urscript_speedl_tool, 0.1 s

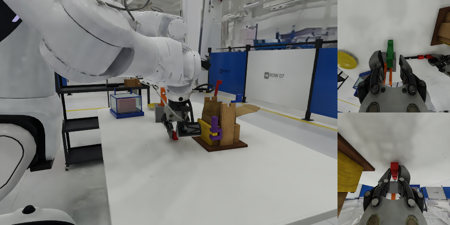R 16 248 710, -6 93 36, -98 1 -20, 18. L 69 138 931, 17 98 -4, 12 -6 -99, 39. Camera 267, 0 24 97, 100 0 0

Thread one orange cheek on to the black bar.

speedl(in_tool([-0.002, 0.003, 0.003, 0.00, 0.00, 0.00]), a=5) # right
rq_move(255) # right
speedl(in_tool([0.010, -0.002, -0.026, -0.02, 0.01, -0.01]), a=5) # left
rq_move(155) # left
